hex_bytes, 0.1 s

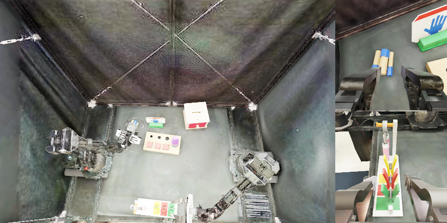R 14 1087 -18, -86 51 9, 10 0 99, 46. L -237 1152 439, 14 64 75, 93 19 -33, 33. Camera 1239, -1 90 44, 100 1 0

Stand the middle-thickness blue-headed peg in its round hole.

80080080080080080021D7BD7828447EF7DA84F636
